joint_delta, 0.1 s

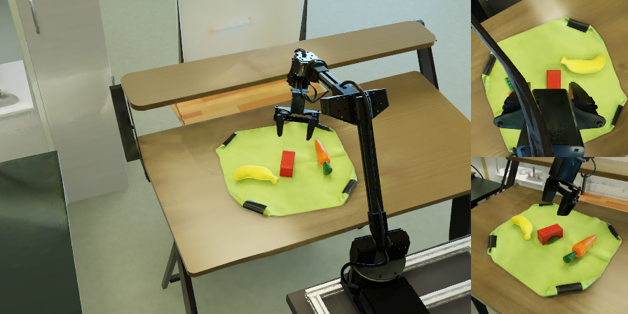R joints -5 37 -21 12 96 -158, 369 -2 107, -37 23 -90, 48 88 2, 56. Camera -570 476 1002, 69 -25 -68, -34 -94 0

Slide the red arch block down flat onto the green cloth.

R503483514491490502501
